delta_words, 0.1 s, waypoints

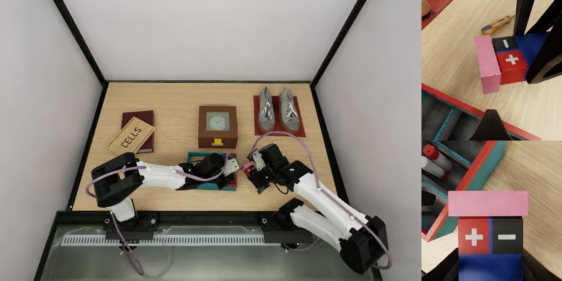R 180 863 344, -32 89 31, 84 11 54, 42. L 103 863 354, 75 59 30, 37 0 -93, 0. Camera 961, 1 86 50, 100 -1 0

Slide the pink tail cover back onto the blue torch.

R right 1 near 1 tipaway 0 close 42 L right 6 up 4 tipaway 0
